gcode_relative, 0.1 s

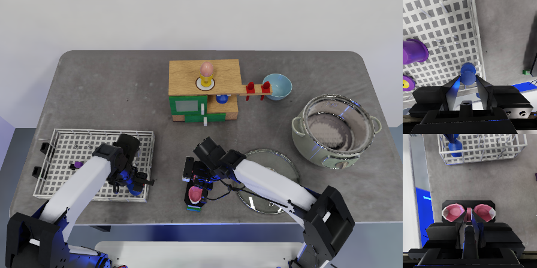R 259 13 75, 7 39 -92, 99 -16 0, 9. L 247 226 65, 0 0 -100, -24 -97 0, 37. Camera -4 8 915, 46 -1 -89, 0 -100 1

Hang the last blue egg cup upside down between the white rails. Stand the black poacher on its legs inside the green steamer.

T1 G91 G1 X0.9 Y-1.5 Z7.4 A-0.3 B0.0 C-0.4 S0.0
T2 G91 G1 X0.4 Y-0.1 Z8.9 A0.0 B-0.1 C0.0 S0.0
